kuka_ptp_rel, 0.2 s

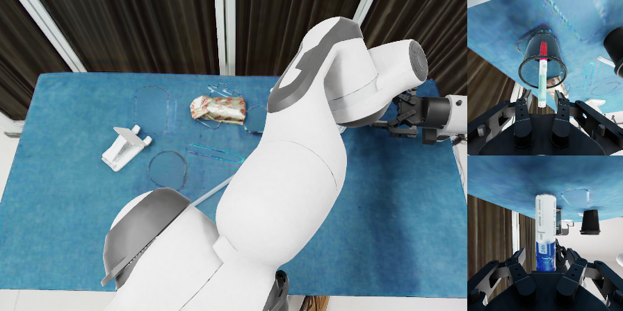R joints -42 64 25 -72 49 92 5, 675 -300 124, 8 98 -17, -100 8 0, 74. L joints -48 56 19 -62 20 108 27, 675 -84 137, 24 54 -81, -91 42 1, 42. Camera 210 2 845, 38 4 -92, 11 -99 0

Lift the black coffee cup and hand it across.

R: PTP_REL {A1 -0.80, A2 -2.08, A3 -0.15, A4 -3.29, A5 -0.27, A6 0.44, A7 -1.25}
R: GRIP(84.5)
L: PTP_REL {A1 -0.15, A2 -0.06, A3 -0.03, A4 0.52, A5 -0.07, A6 -0.62, A7 0.09}
L: GRIP(42.1)
